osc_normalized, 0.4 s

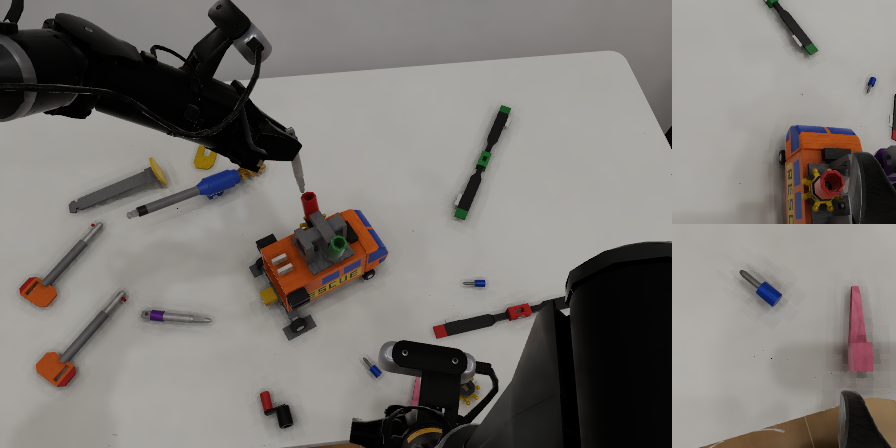R 153 -82 56, 41 -10 -91, -27 -96 -2, 28. L 413 34 231, 9 -72 -69, -89 -37 26, 12. Camera 19 24 718, 51 -6 -86, -11 -99 0

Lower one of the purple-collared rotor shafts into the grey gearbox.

[0.000, 0.000, 0.000, 0.000, 0.000, 0.000, 0.47, -0.006, -0.005, -0.013, 0.000, -0.005, -0.008, 1.00]
